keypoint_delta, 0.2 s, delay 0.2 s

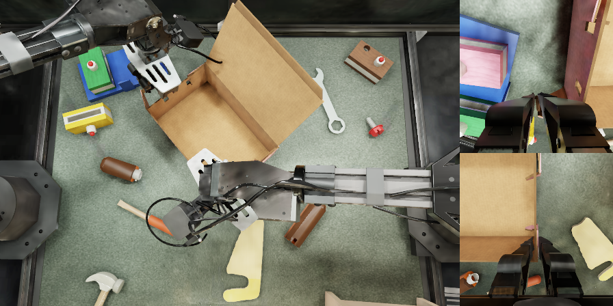R -9 642 40, 0 100 1, 64 1 -77, 5. L -181 644 260, -19 97 -13, 61 1 -79, 2. Camera 712, 0 98 18, 100 0 0

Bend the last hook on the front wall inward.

R500500500503500497497500504 L513499484484501516500501514
